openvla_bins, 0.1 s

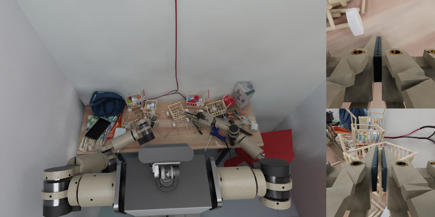R 156 33 1307, -83 -28 47, 48 -78 39, 4. L -49 111 1384, 21 11 97, 91 34 -24, 0. Camera 1267, -2 -52 -85

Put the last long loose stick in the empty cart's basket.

128 128 128 128 128 128 6 126 129 127 129 136 140 0
